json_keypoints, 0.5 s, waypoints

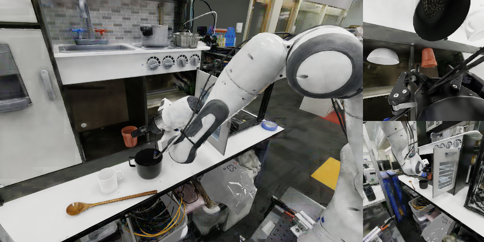R 709 229 108, 77 20 -61, -17 98 10, 87. Camera 100 539 540, 65 -59 -49, -66 -75 4
{"arm": {"points": [616.8, 205.9, 180.9, 718.4, 176.8, 102.8, 699.8, 281.9, 113.0]}}

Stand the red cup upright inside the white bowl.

{"arm": {"points": [623.9, 266.3, 174.9, 719.1, 205.4, 107.6, 726.8, 312.9, 107.3]}}
